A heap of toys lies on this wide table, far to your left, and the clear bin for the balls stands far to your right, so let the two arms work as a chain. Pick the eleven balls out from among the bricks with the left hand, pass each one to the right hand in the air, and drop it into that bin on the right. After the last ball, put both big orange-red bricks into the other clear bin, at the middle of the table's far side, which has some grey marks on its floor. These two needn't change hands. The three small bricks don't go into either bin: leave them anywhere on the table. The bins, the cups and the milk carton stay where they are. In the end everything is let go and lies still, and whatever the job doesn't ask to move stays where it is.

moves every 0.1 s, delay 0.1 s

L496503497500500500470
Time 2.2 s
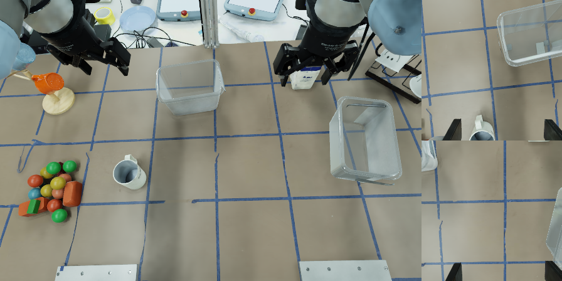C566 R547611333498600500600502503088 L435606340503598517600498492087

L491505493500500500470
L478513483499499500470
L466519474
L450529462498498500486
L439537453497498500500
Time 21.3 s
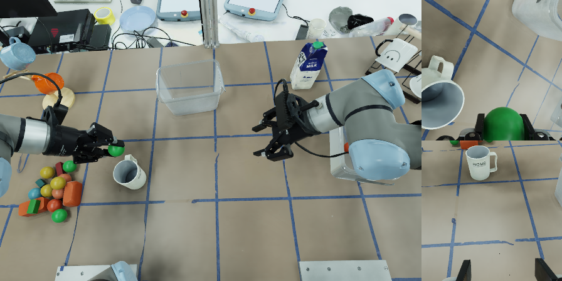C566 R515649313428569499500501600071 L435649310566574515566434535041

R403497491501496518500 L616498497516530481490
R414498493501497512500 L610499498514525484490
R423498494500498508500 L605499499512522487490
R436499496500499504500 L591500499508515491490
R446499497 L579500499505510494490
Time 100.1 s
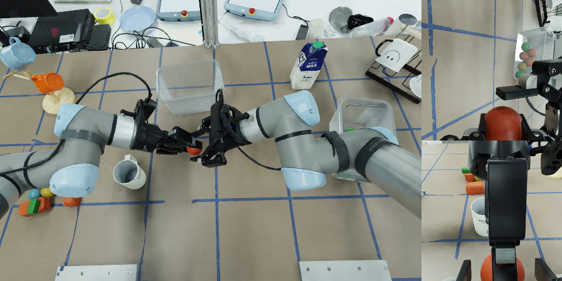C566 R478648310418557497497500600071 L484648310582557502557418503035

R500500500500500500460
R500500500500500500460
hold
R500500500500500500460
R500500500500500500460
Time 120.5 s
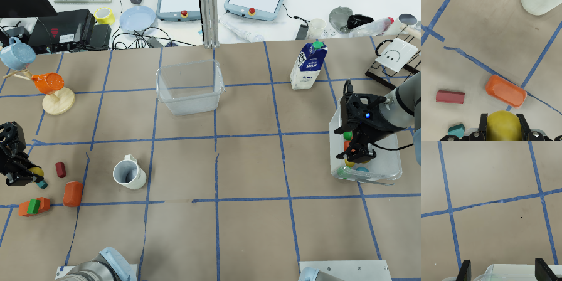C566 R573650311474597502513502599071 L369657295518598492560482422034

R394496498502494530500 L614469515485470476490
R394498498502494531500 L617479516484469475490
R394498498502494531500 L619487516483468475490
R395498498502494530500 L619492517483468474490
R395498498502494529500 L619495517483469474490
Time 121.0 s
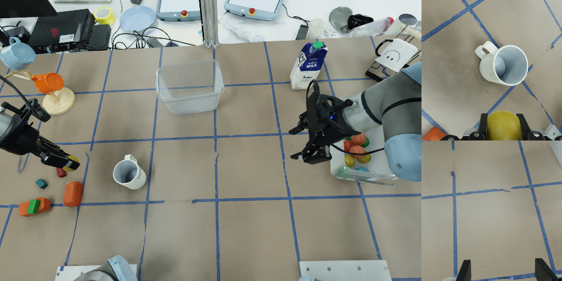C566 R541649311445584501506502600071 L404649301546588488573455448034

R395498498502494528500 L619497517484469474490
R395498498502494526500 L620498516484470475490
R395499497502494524500 L620499516485471476490
R399499496501495521500 L619499515486474478490
R403499496501496517500 L619499514487475479490
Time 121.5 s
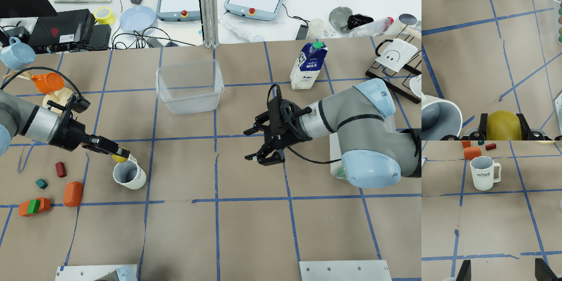C566 R509648311425566499499500600071 L440648307570571494569431480034

R414500496500497512500 L615499511488479482490
R424500496500498507500 L610499508490482484490
R437500496500499504500 L596499504493488489490
R447500497 L584499501495493493490
R459500498 L564499499497496496490
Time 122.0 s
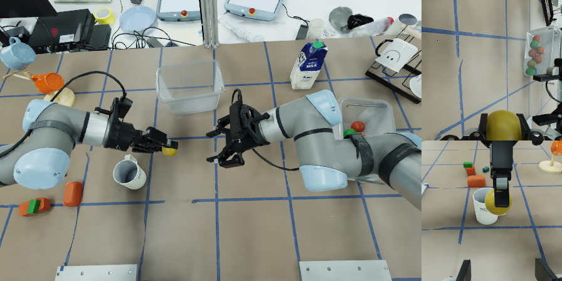C566 R486648309418558498497500600071 L473648310581559502559419500034

R469500499 L548499499498498498490
R479500500 L530500499
R487500500 L518500499
R493500501 L509501499
R497500501 L504501499
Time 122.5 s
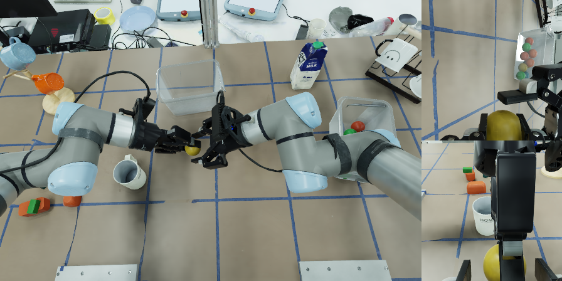C566 R478648309418557498497500600071 L484648310581558502558419502034

L502501499
hold
hold
hold
R499501500500500500460
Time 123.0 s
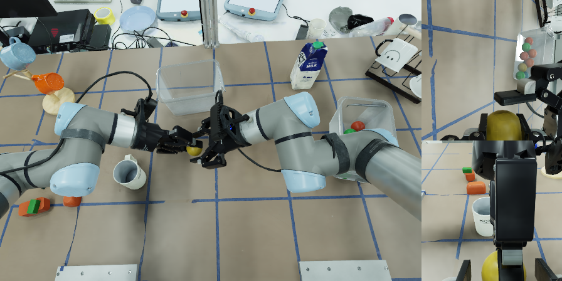C566 R478648309418557498497500600071 L485648310582558502558418503034

R499501500500500500460
R500501500500500500460
R500500500
R500500500500500500460
R500500500500500500460
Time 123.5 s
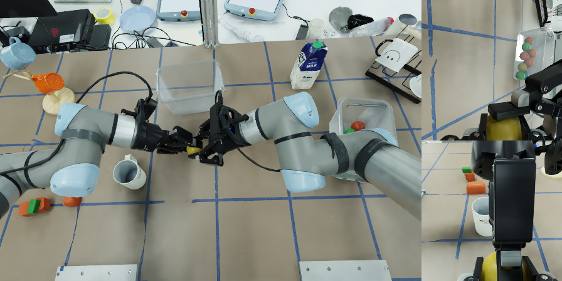C566 R478648309418557497497500600038 L484648311581558503558419502034

R504498498500500500462
R504498498500500500462
R504498498500500500462
R503498499
R502499499
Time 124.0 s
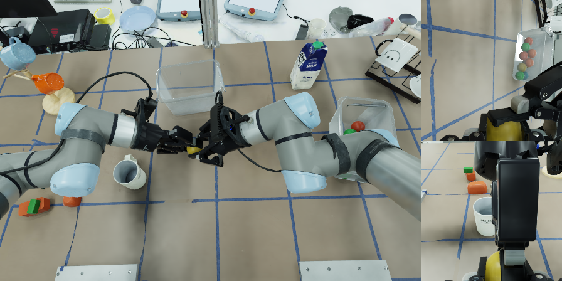C566 R478648308418558497497500600038 L485648310582557502557418502034

hold
hold
L498500500500500500537
L498500500500500500537
R501499500 L495497500500500500537
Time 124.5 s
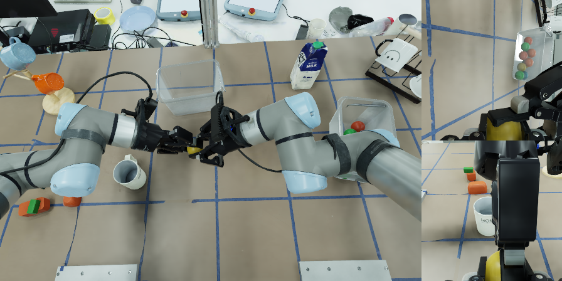C566 R478648308418558497497500600038 L485648310582557502557418502034

R502499500 L492494501500500500537
R508499500 L485487500501500500528
R515499500 L477480500501500500512
R535500502 L462480497501500503500
R552500504500500498490 L448482494500500506500
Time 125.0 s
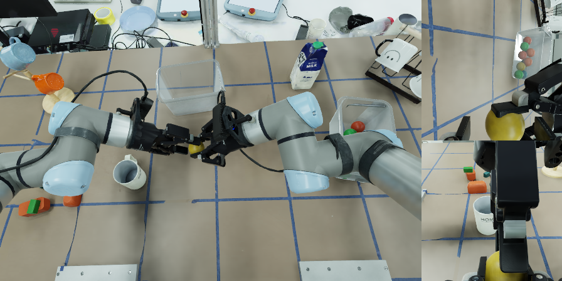C566 R481648309418558497497500600038 L481645310582557502557418502071

R575500509499501494490 L433490490500499510500
R592500514499502489490 L421497487499499514500
R604501519498504484490 L414503485499499518500
R611500524498504480490 L409506483499498521500
R615500526498505477490 L407508482499498523500
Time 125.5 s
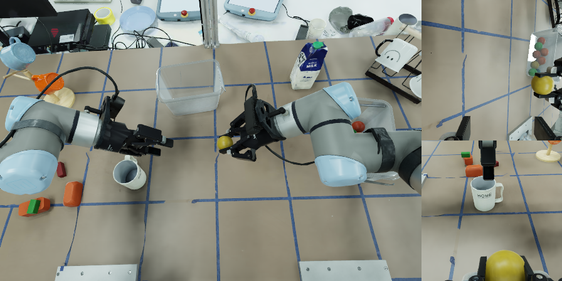C566 R506648313425566499499501600038 L459644306574568502568426503071

R617500528498505474490 L405510481499498525500
R618499528497506472490 L405511481498498527500
R619499529497506470490 L404512481498498528500
R619499529497507469490 L404514481498498529500
R619499530497507468490 L404516481498498530500
